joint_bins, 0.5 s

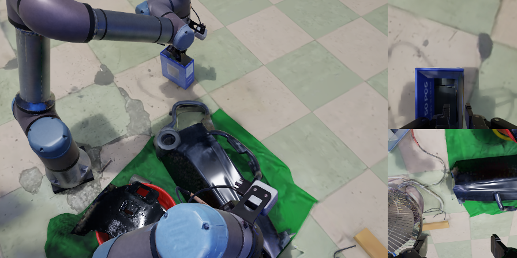R joints 76 -127 112 -104 -82 -12, 371 -240 441, 51 2 -86, -2 100 1, 88. L joints 103 -70 102 -122 -90 77, 529 591 105, 0 0 -100, 89 46 0, 24. Camera 175 -364 1121, 22 51 -83, 92 -39 0

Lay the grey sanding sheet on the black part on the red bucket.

128 128 128 128 128 128 255 125 100 111 175 123 144 109
